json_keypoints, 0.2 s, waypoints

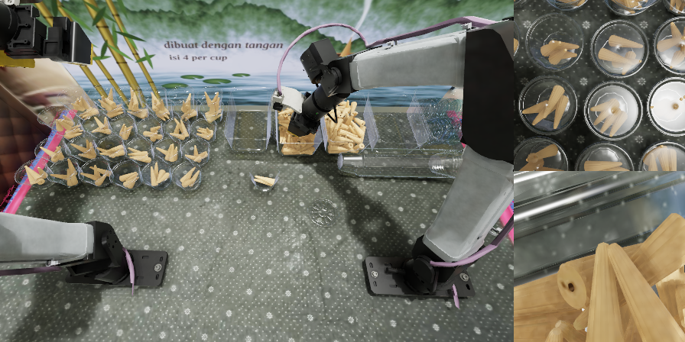R 365 -73 56, 22 39 -90, 95 -30 11, 13. L 275 357 314, 47 -1 -88, 2 -100 2, 94. Camera -81 4 552, 52 3 -85, 3 -100 -2
{"right": {"points": [338.7, -118.9, 163.8, 349.9, -67.9, 54.6, 380.8, -77.5, 58.1]}, "left": {"points": [218.3, 357.5, 419.8, 275.6, 299.4, 314.8, 273.7, 413.8, 312.8]}}

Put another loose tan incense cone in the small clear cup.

{"right": {"points": [338.7, -118.8, 170.3, 350.6, -69.0, 60.8, 377.9, -77.6, 63.7]}, "left": {"points": [218.3, 357.5, 419.9, 275.6, 299.4, 315.0, 273.7, 413.8, 313.0]}}
